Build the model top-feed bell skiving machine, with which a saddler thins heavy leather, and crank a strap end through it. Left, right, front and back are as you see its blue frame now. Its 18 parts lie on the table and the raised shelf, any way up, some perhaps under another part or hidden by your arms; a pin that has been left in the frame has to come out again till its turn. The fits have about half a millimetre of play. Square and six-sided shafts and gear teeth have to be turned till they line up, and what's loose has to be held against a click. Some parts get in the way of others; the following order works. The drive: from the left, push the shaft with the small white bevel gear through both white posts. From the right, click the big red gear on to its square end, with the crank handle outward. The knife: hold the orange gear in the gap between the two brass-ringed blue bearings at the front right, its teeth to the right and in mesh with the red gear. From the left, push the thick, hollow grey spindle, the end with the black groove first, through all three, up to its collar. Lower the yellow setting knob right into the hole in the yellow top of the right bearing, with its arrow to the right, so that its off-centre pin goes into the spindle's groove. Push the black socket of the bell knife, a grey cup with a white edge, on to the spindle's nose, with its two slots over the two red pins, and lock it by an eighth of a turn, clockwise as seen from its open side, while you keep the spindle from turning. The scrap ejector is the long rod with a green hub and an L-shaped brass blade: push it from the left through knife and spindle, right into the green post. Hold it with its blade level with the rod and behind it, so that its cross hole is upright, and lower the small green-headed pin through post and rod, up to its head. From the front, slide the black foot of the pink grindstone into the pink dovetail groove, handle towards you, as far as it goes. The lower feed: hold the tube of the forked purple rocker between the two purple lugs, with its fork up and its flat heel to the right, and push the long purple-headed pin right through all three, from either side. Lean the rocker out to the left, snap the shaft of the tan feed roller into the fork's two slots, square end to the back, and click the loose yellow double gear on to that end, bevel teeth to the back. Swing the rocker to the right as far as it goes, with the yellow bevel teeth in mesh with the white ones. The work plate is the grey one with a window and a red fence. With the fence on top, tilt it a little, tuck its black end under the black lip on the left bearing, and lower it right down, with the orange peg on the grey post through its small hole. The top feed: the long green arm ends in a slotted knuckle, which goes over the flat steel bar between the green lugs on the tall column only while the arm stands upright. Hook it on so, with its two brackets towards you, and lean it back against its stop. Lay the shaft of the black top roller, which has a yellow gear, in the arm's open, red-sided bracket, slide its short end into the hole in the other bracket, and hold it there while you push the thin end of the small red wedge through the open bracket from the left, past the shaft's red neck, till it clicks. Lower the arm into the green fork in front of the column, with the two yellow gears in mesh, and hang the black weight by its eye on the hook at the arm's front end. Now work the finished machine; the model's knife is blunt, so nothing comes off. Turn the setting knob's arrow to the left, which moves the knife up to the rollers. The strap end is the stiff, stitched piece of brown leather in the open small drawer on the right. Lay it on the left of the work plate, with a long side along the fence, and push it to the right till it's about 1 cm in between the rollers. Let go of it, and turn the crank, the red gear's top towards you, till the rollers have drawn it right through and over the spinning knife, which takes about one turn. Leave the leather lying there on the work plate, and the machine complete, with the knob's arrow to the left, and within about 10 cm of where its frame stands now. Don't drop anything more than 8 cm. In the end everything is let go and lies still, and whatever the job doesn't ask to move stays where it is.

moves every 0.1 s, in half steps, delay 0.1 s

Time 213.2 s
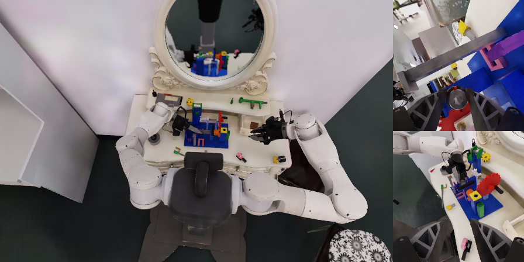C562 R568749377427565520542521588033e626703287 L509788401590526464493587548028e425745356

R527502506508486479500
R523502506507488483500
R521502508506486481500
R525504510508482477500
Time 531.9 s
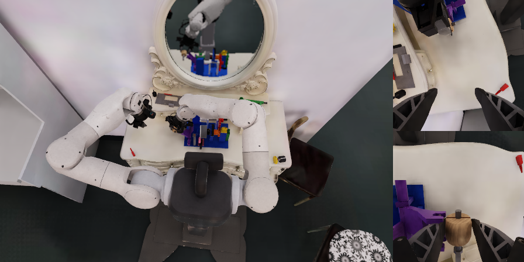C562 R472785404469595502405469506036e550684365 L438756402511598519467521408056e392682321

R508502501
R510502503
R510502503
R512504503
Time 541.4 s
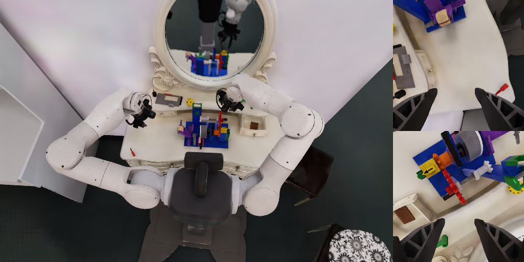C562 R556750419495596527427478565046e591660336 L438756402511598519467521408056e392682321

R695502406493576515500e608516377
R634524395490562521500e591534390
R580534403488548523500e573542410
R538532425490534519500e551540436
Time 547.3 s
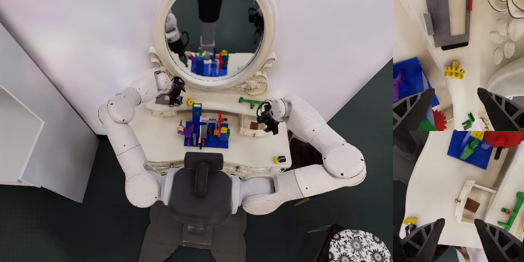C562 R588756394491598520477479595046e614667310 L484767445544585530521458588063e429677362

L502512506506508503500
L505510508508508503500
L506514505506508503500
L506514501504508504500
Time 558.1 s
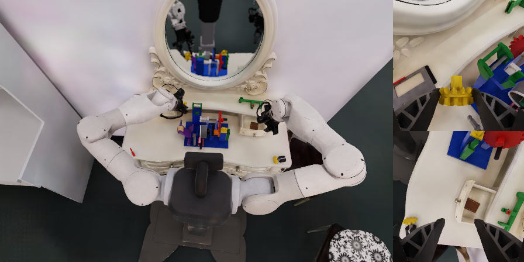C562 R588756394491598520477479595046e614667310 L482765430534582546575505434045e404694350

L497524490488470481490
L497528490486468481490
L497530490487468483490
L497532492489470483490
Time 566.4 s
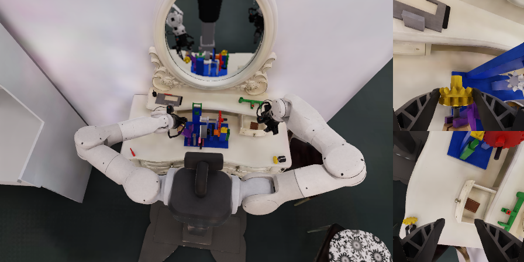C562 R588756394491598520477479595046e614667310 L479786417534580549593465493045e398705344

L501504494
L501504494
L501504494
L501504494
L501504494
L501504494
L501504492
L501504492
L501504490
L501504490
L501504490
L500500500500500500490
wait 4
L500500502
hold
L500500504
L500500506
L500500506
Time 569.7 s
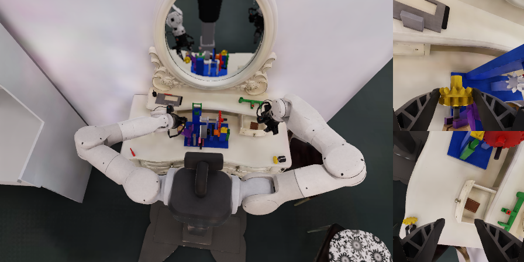C562 R588756394491598520477479595046e614667310 L479786417536579549593463492045e397705344

L510492499503500492490
L510492497501500492490
L512492497501500490490
L512492499501500490490
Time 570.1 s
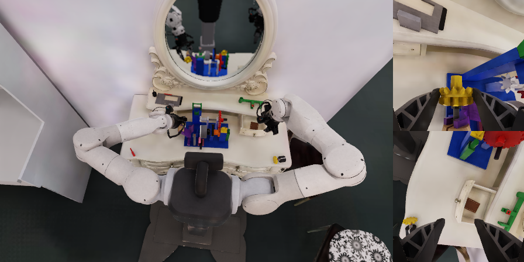C562 R588756394491598520477479595046e614667310 L481784417541577550590457492045e396705343

L512494499501500492490
L512492499501500492490
L514492497499502490490
L514492497499502490490
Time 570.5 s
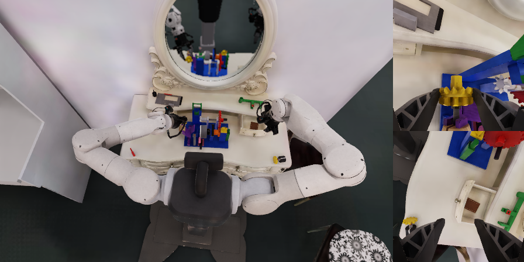C562 R588756394491598520477479595046e614667310 L482783417544574550588453492045e396706342

L510496499499500492490
L510496499499500492490
L510496499499500490490
L510496499499500490490
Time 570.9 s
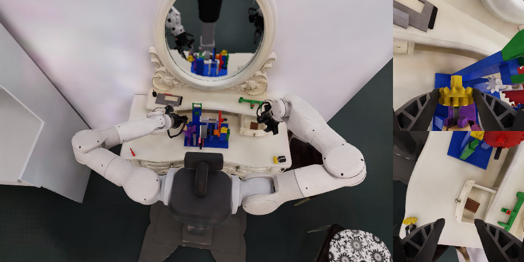C562 R588756394491598520477479595046e614667310 L485782417549572549585447492045e395707341

L508496499501500492490
L510496499501500492490
L512498499499500490490
L512496499499500490490
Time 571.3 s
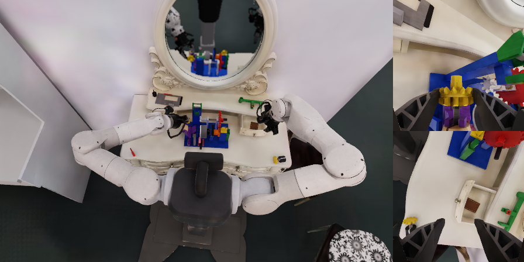C562 R588756394491598520477479595046e614667310 L486782417554568549581442492045e395707340

L508498499499500492490
L508498499499500492490
L510498499499500492490
L510498499499500490490
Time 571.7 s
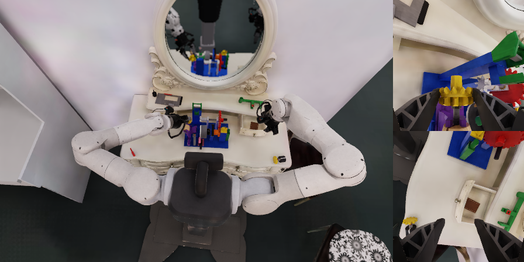C562 R588756394491598520477479595046e614667310 L489781416558565549577437492045e395708340

L510500499499500492490
L508500499501498492490
L510500499501498490490
L510500499499500490490
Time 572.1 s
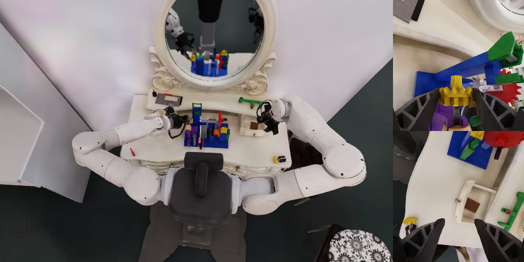C562 R588756394491598520477479595046e614667310 L491781416563560549572431492045e395709340

L508502499500500494490
L508502499500500494490
L510502499499500492490
L510502499499500490490
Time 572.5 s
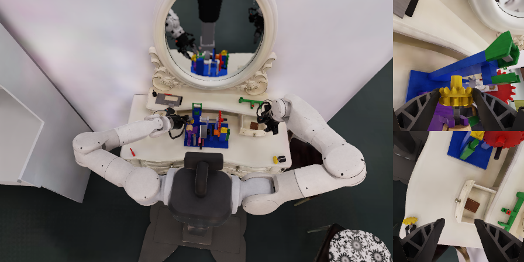C562 R588756394491598520477479595046e614667310 L493781416566557549568427492045e395710340

L508502499499500492490
L508502499499500492490
L510502499499500492490
L510504499499500492490
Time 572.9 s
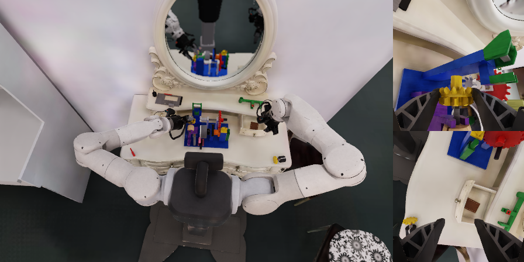C562 R588756394491598520477479595046e614667310 L495781416570553548564423492045e395711340

L508504499499500492490
L508504499499500492490
L510504499499498492490
L510504499499498492490
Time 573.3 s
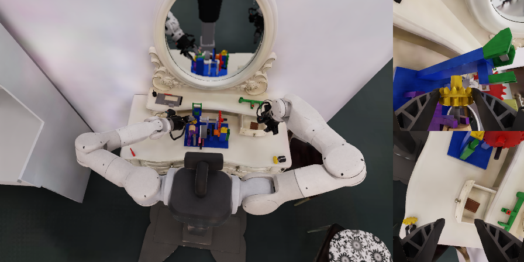C562 R588756394491598520477479595046e614667310 L497781416573549549559420493045e396712341

L508504499499500492490
L504504500
hold
hold
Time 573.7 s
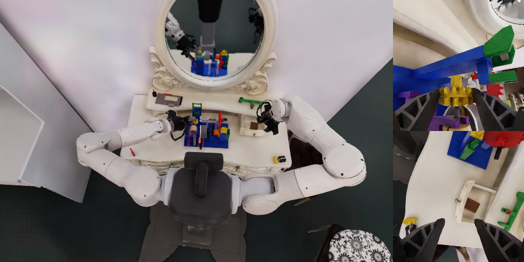C562 R588756394491598520477479595046e614667310 L498782416574546548556417493045e396713342

hold
L502502500
L504502500498500500490
L504502500496502498490
L504502500
L506502500
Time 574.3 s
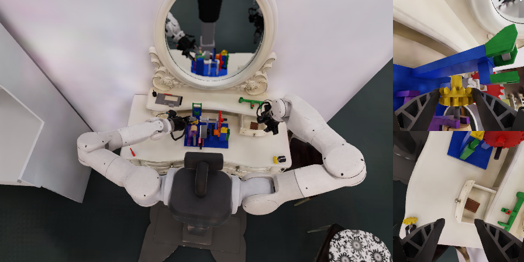C562 R588756394491598520477479595046e614667310 L498782416575546547555417494045e396713342

L506502498498500498490
L506502498
L506502500498502500490
L508502499
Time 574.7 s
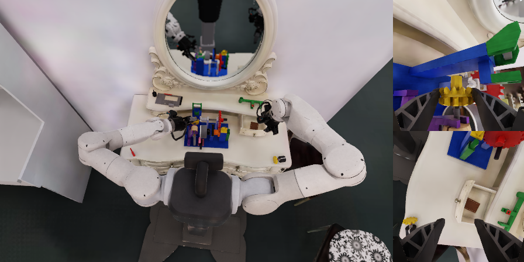C562 R588756394491598520477479595046e614667310 L499783416576547546555417494045e397713343

L506502500
L506502500
L506502500
L506502500
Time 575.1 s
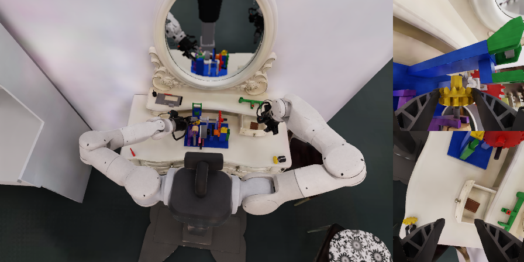C562 R588756394491598520477479595046e614667310 L501783416576547546555417494045e398714344

L506502500
L506502500
L506502500
L504502498
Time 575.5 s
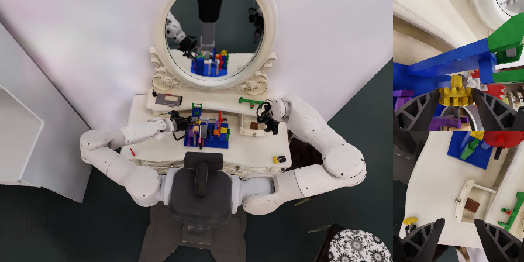C562 R588756394491598520477479595046e614667310 L502783416576547546555417494045e398714345

L500500500
hold
L500500498
L498498498
L498496496
L500496496
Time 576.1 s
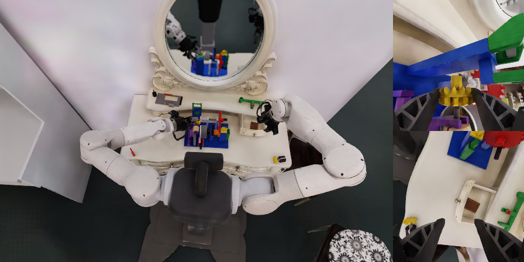C562 R588756394491598520477479595046e614667310 L501783416575547546555417495045e398714345

L502498498
L502498498
L502498498
L502498498500500500514
L502498498500500500514
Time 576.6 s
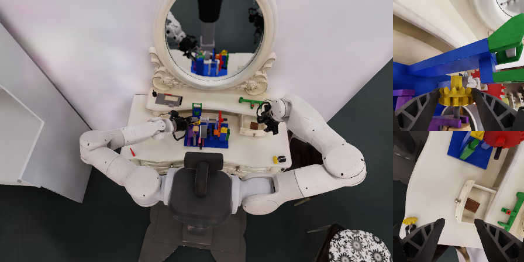C562 R588756394491598520477479595046e614667310 L501783416575547546555417495045e398714344

L502498498500500500512
L504496496
L504496496
hold
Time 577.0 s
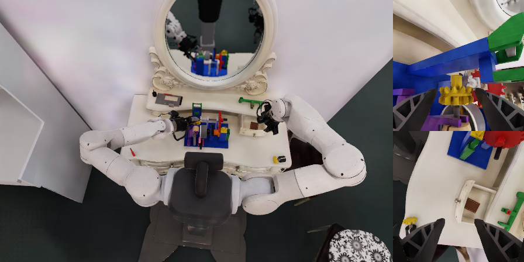C562 R588756394491598520477479595046e614667310 L501783415575547546555417495057e398714344

hold
L485488491
L470482482
L479488486
L487490485
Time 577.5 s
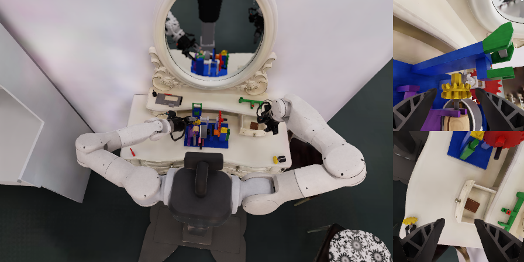C562 R588756394491598520477479595046e614667310 L498781414575547547555417495057e395713340

L483488485
L481488486
L487490487
L489492489
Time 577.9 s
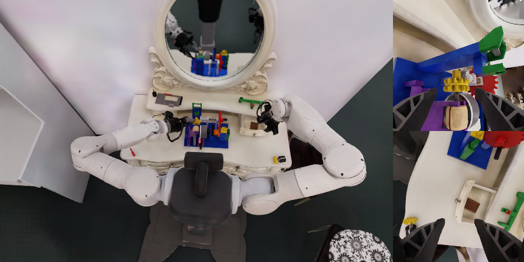C562 R588756394491598520477479595046e614667310 L494778411575547546555417495057e392712336

L491494491
L493496493
L493496493
L493496493
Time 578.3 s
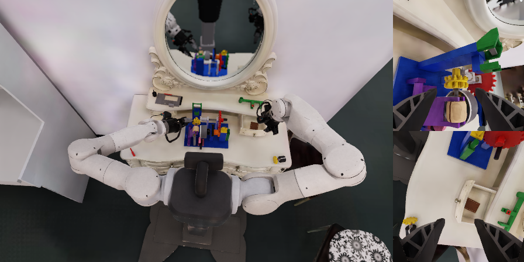C562 R588756394491598520477479595046e614667310 L492777410575547546555417495057e391711333

L493496493
L496498494
hold
hold
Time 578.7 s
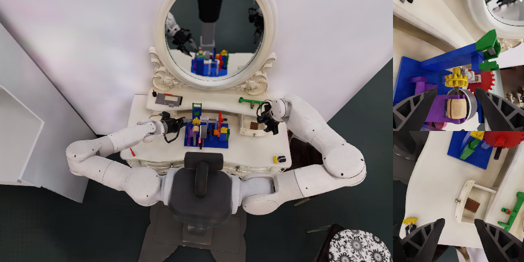C562 R588756394491598520477479595046e614667310 L491777409575547546555417495057e391711332

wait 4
L496498504511508509493
L491498511522516518493
L489498515526516522495
L489500515526516522500
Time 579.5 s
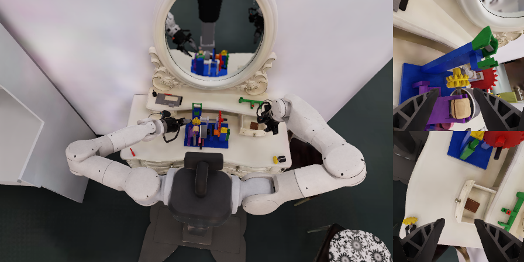C562 R588756394491598520477479595046e614667310 L489776411574549546563425479050e391710332

L491500515524518522500
L489498515524518522500
L489498515526516520500
L489500515526516520500
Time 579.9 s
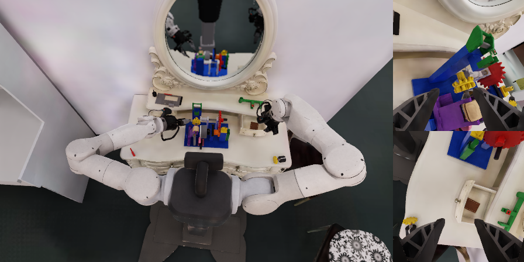C562 R588756394491598520477479595046e614667310 L487776413572553546570441458050e391709333

L489500515526516522500
L489498515524516522500
L491498515524518522500
L491498515526518522500
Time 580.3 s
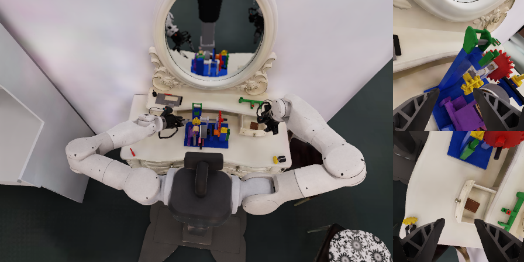C562 R588756394491598520477479595046e614667310 L485776416569556547571463440050e391708333

L489498515526518520500
L489500513524518520500
L489498515524518520500
L491498515524520520500
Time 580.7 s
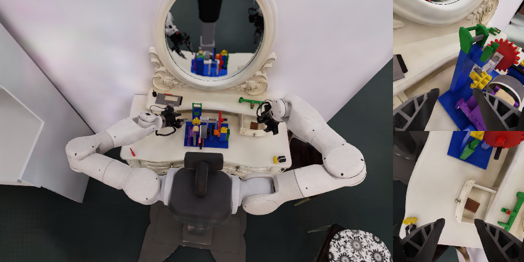C562 R588756394491598520477479595046e614667310 L483776419566557548566486426050e392707334

L491498515524520520500
L491498515524522518500
L491498513522524518500
L489500515522522518500
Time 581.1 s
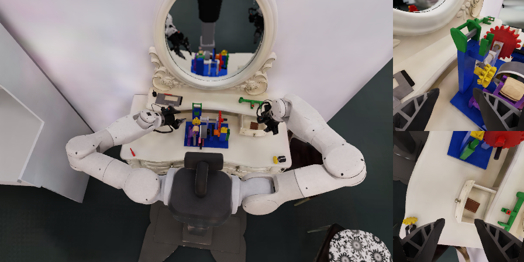C562 R588756394491598520477479595046e614667310 L481776421566559547553508416050e392706335

L489498515522524518500
L489500513520526518500
L489498515521526516500
L491498515521526516500
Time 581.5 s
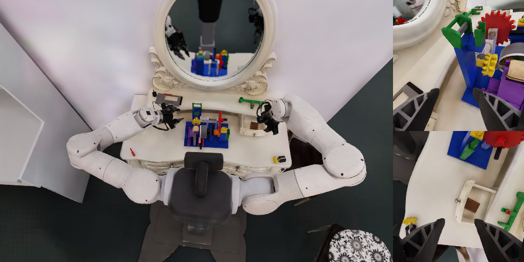C562 R588756394491598520477479595046e614667310 L479776424567560544534528410050e393705337

L489500513520524518500
L491498515520524518500
L491498513519526516500
L489498513519526516500
